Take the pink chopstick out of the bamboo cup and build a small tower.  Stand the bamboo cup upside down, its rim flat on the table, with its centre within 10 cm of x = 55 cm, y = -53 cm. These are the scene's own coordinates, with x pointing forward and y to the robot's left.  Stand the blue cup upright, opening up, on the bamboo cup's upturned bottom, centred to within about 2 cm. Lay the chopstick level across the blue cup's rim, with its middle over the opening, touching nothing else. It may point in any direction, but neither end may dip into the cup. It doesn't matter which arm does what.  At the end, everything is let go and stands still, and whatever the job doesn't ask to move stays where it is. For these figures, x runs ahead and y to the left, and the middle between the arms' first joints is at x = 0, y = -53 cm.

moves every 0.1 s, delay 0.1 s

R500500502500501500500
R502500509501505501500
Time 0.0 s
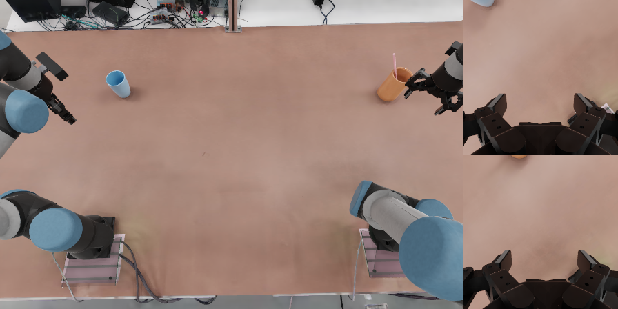C568 R642682362501600499577498436085 L376682356501600499575498434085

R504500520501510503500
R506501533502517506500
R509502547502524508500
R513504560502531510500
R517506572502537512500
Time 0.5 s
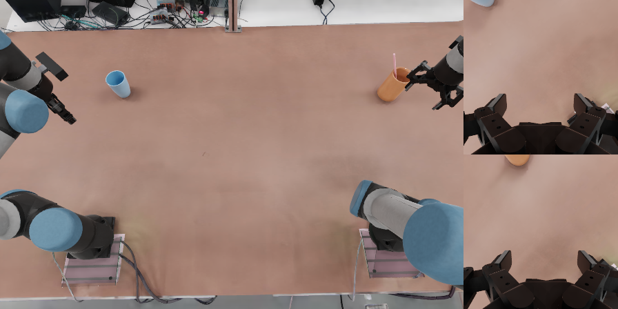C568 R644682371497600501566503425085 L376682356501600499575498434085

R521510581502542514500
R525514588501546516500
R529519593500548517500
R532523595499549518500
R534528595498549519500
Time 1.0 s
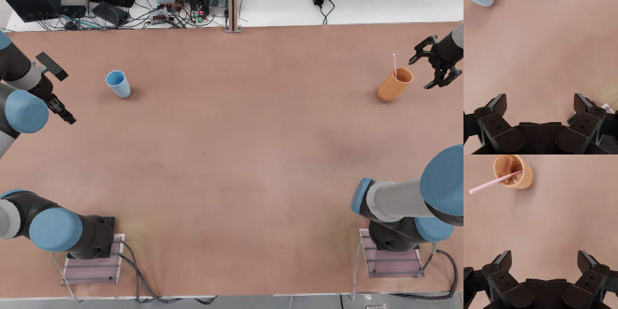C568 R651686396483598507525511404085 L376682356501600499575498434085

R536531592497548519500
R536534587496546519500
R535535580495543519500
R533534571495538517500
R529532560495533515500
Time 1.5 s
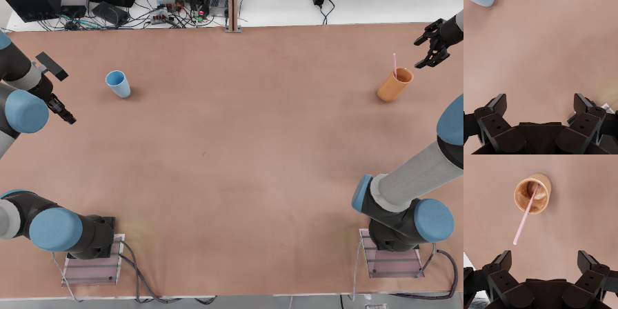C568 R660694420471595514480509402085 L376682356501600499575498434085

R524527548496527513500
R518521534497519510500
R512514522498512506500
R508509512498507504500
R505505506499504502500
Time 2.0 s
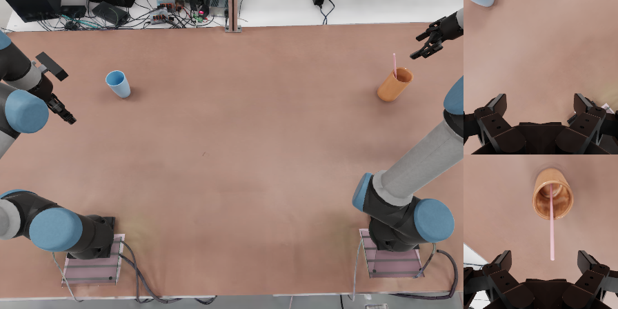C568 R666701434464591519454501411085 L376682356501600499575498434085

R503503503
R502502501
R501502500
hold
hold
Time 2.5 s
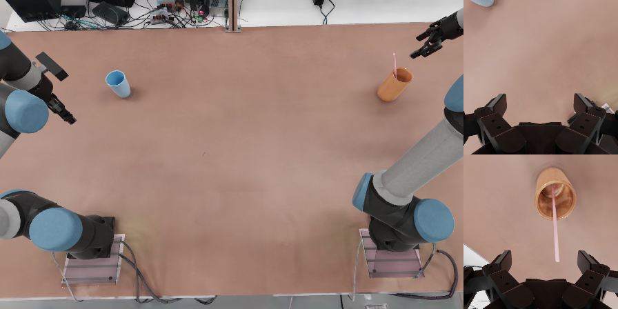C568 R667702435463591520452500412085 L376682356501600499575498434085

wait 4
R496504498500499501494
R493507497501499502494
R489511496501498503483
R487513494502498503483
R487512494502498503487
R486513494502498503479
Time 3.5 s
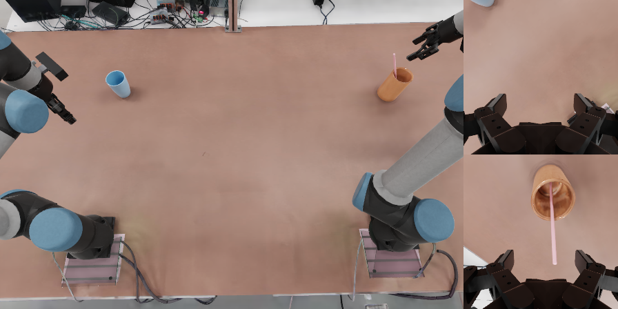C568 R664705434460590520454499411073 L376682356501600499575498434085

R485514495502498503485
R487512496502498502489
R487513498502499502478
R487514499502499501483
R489510500501499501488
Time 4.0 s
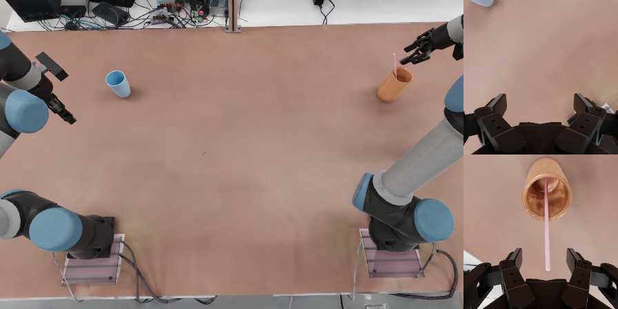C568 R661710433458588521455499411057 L376682356501600499575498434085

R489512501501499501477
R489513502500499501484
R490514503500499500485
R490514503500499500485
R492511503500500500489
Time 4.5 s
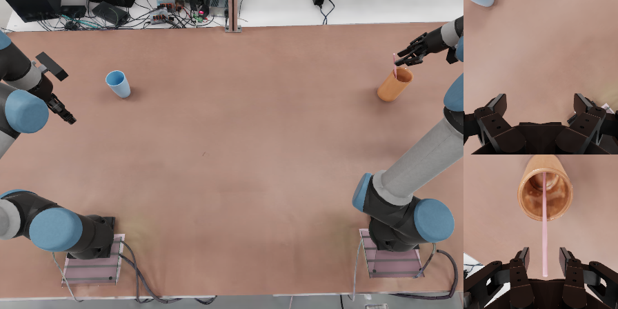C568 R659714433457588521455500411035 L376682356501600499575498434085

R493508502500500500493
R495505502500500500493
R496503501500500500495
R496502501500499500470
R497501501500499500472
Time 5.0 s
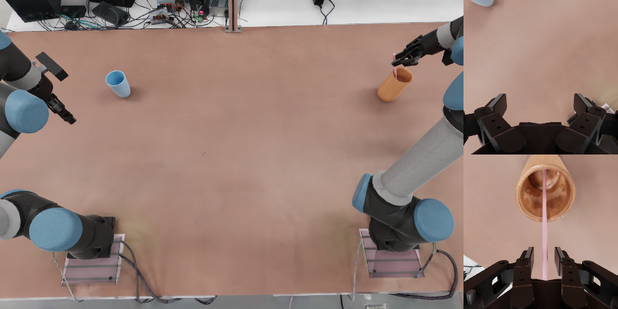C568 R658716434457588521455500411027 L376682356501600499575498434085

R497501500500499500473
R498500500500500500474
R499500500500500500482
R500499500500500500494
R500499500500500500493
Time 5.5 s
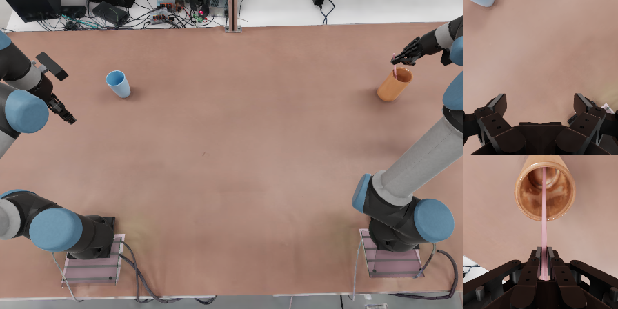C568 R657716434457588521455500411006 L376682356501600499575498434085

R500499500500500500493
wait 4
R499494501
R498488502
R498488502
R497484503
R496481503500500499493
R495479504
R493477504499500497493
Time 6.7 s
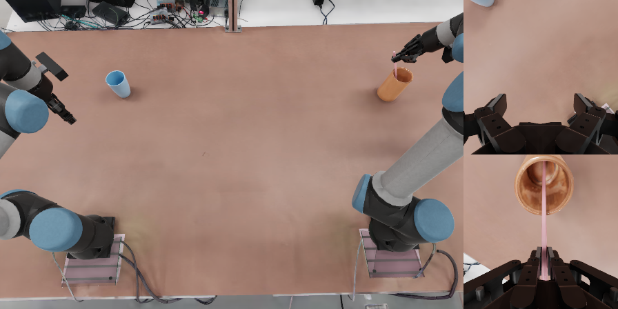C568 R656712434457588521455499411006 L376682356501600499575498434085

R492476505499500496493
R491476506498500495493
R490477506498500494493
R489477507498500493493
R488478507497500493493
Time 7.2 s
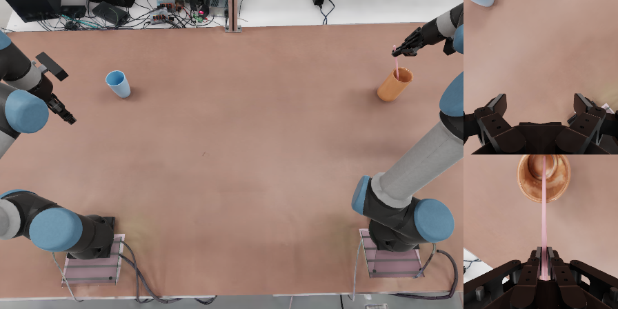C568 R653706435460590519455499410006 L376682356501600499575498434085

R488478507497500493493
R488478507497500493493
R488478507497500493493
R488478507497500492493
R488478507497500492493
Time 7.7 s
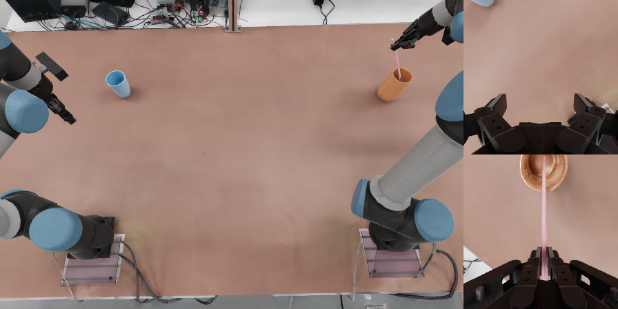C568 R649700437467593515456499410006 L376682356501600499575498434085

R488479507497500492493
R488479507497500492493
R488480507497500493493
R488481507497500493493
R488481507497500493493
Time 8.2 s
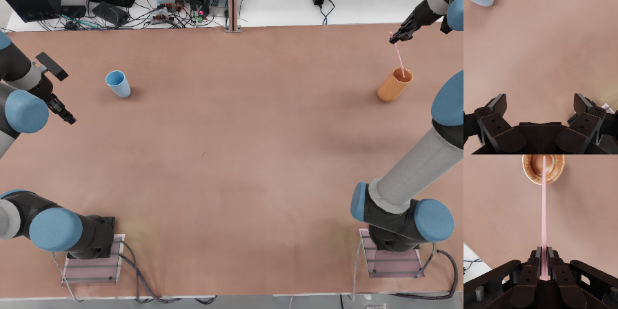C568 R645694439474596512456500410006 L376682356501600499575498434085

R488481508496500493493
R488481508496500492493
R488481508496500492493
R488481508496500492493
R488481507497500493493
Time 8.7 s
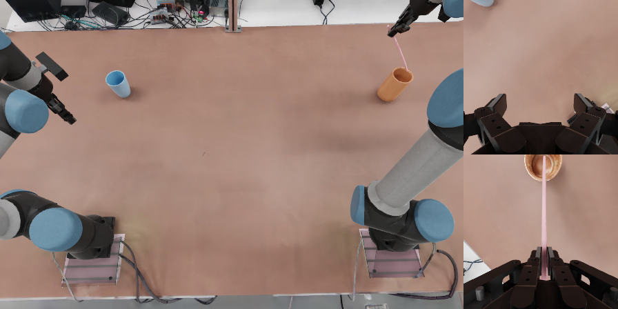C568 R641688441482598508456499410006 L376682356501600499575498434085

R491486506497500494493
R495491504498501496493
R498495503
R499498502
hold
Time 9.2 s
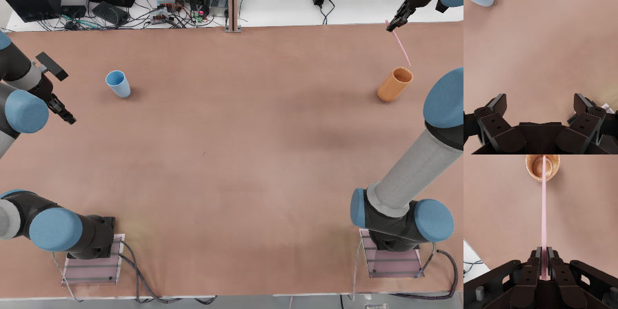C568 R639684442486599506455499411006 L376682356501600499575498434085

hold
hold
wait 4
R496504499
R484513497497501500493
R466529492493503499493
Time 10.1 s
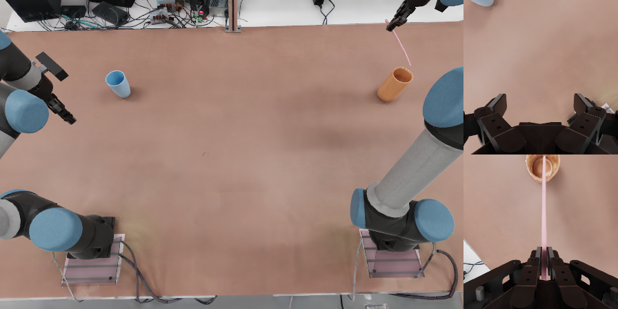C568 R638684443487599506455499411006 L376682356501600499575498434085

R445547485488505497493
R424565476484508494493
R406580465480509490493
R423566469484508491493
R415573459483508488493
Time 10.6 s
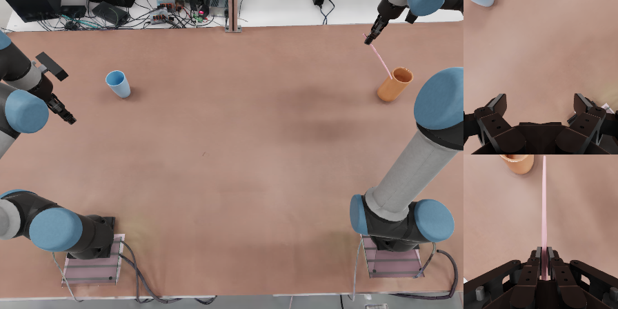C568 R618701437492599492449489415006 L376682356501600499575498434085

R409579447482509485493
R427564455486507487493
R421572443485507484493
R419576432486507480493
R436561443489506483493
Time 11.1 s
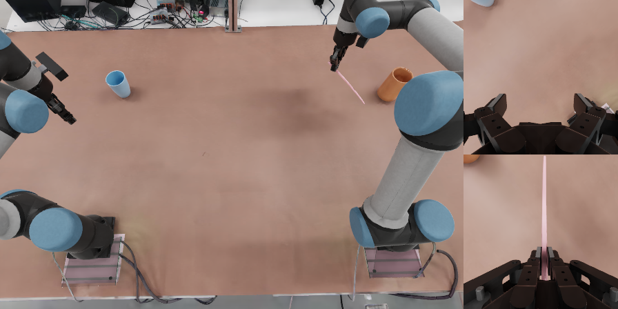C568 R594722423505597477440484421006 L376682356501600499575498434085

R435564433490506480493
R438564427492505478493
R440564421493504477493
R446561422495503477493
R457552430497502479493
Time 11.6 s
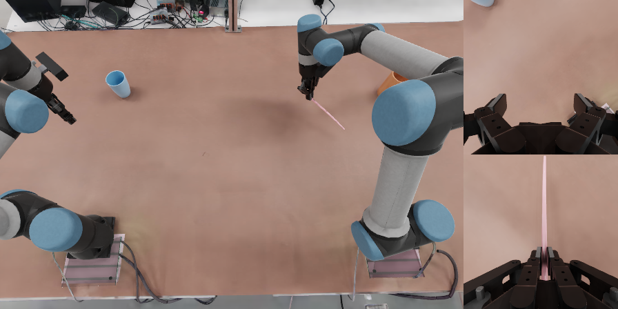C568 R575741402524591467433491426006 L376682356501600499575498434085

R469539446498502484493
R481525463499501489493
R490515478500501494493
R496508487500500497493
R499505493
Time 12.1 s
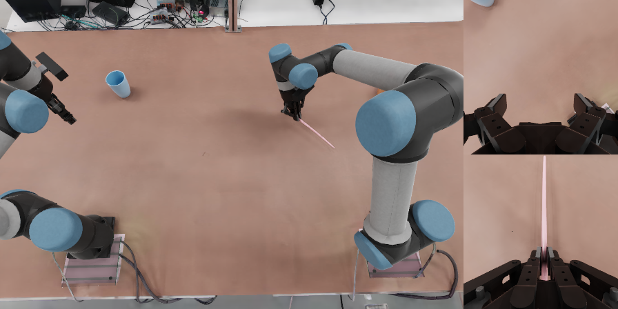C568 R567750390535587466431500427006 L376682356501600499575498434085

R500503496
R501502497
R501501498
hold
hold
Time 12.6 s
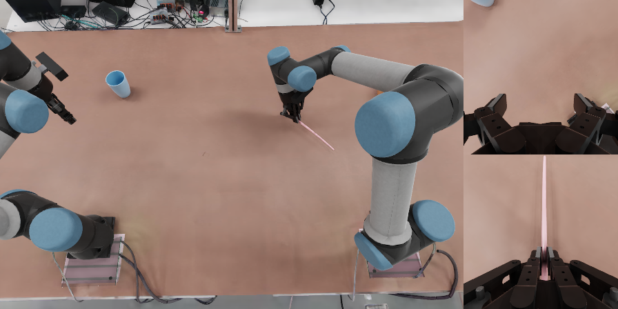C568 R567751388536587466432500427006 L376682356501600499575498434085

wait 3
R500503501
R500507501
R500511501
R500514500
R500515500
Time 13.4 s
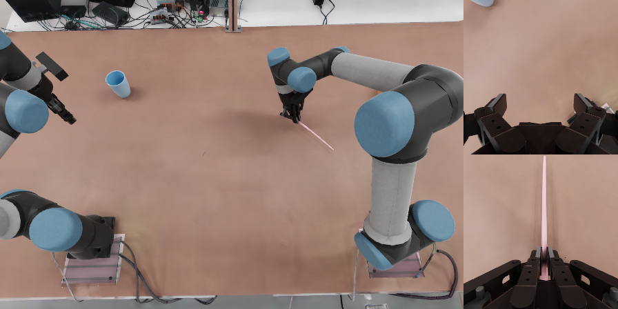C568 R567752388536587466432500427006 L376682356501600499575498434085

R500514500
R500511500
R500508500
R500506500
R500504500
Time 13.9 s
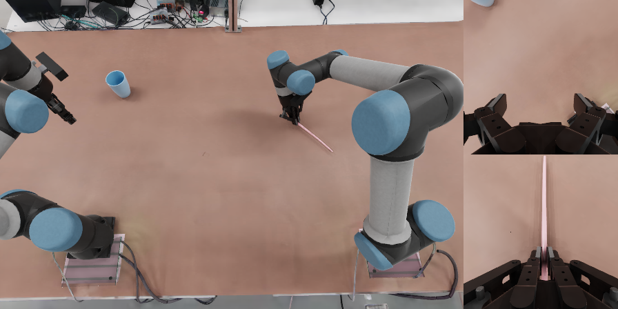C568 R567755388536587466432500427006 L376682356501600499575498434085

R500503500499500500514
R500501500499500500513
R500500500500500500513
R500499500500500500513
R500499500500501500510
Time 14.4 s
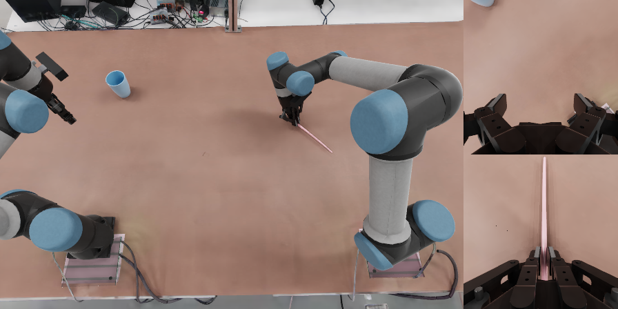C568 R567756388536587466432500427020 L376682356501600499575498434085

hold
hold
hold
hold
hold
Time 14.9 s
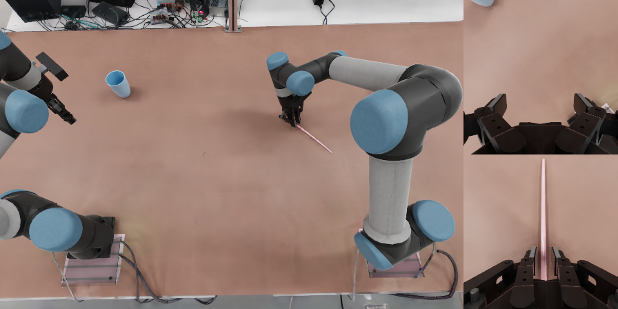C568 R567756388536586465431500428020 L376682356501600499575498434085

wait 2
R500494501500500500515
R500490501500499500515
R500485501500499500532
R500482501500499500532
R500479500501500500540
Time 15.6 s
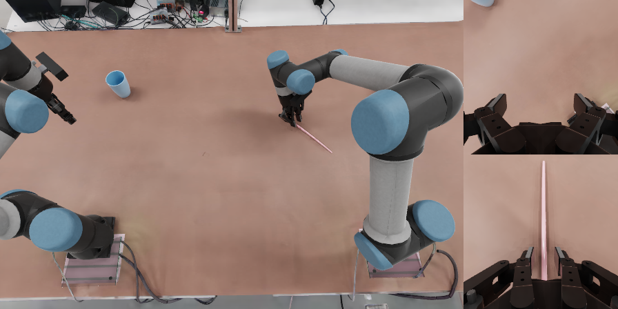C568 R567754388536586465431500427035 L376682356501600499575498434085

R500478500501500500534
R500478500501500500540
R500477500500500500533
R500483500500500500525
R500488500500500500517
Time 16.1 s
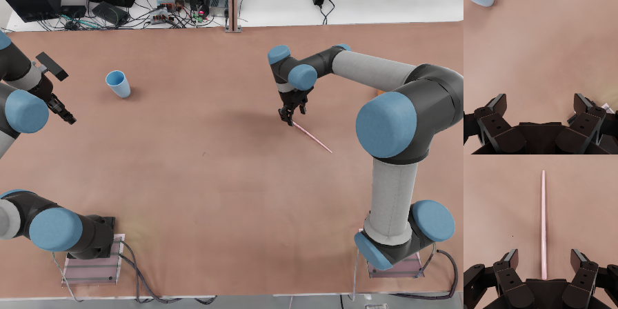C568 R567748388536587465431500428076 L376682356501600499575498434085

R500492500500499500509
R499495500
R499497500
hold
hold
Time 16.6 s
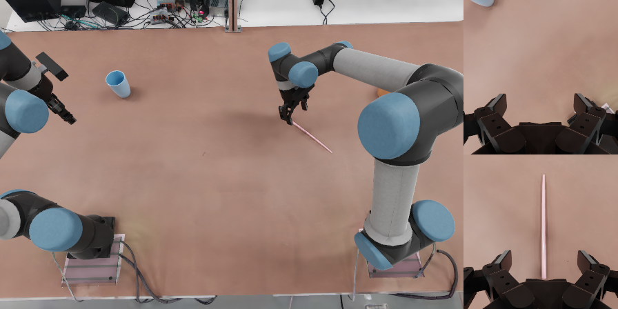C568 R567746388536586465431500427085 L376682356501600499575498434085

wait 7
R503501501500503500500
R510500504499508501500
R522499508497517502500
R536496513494528504500
R550493517492540506500
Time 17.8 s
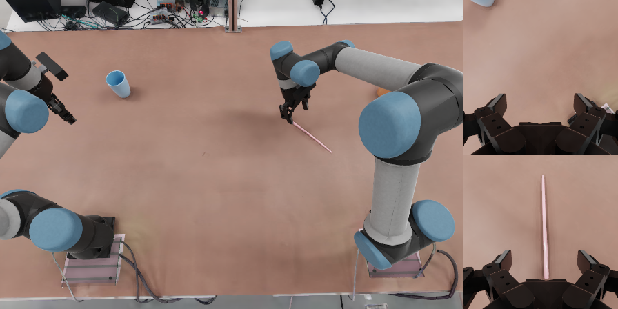C568 R570746389533586462426498433085 L376682356501600499575498434085

R562488522489551508500
R573483527487561509500
R582477532485570510500
R590470536483577511500
R598463541481583512500
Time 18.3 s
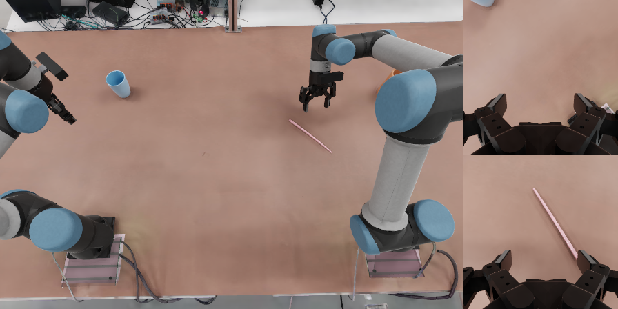C568 R587742396501582443403487478085 L376682356501600499575498434085

R606456545479586514500
R584464536483567511500
R591460538483568512500
R600456539482569514500
R615451541480574517500
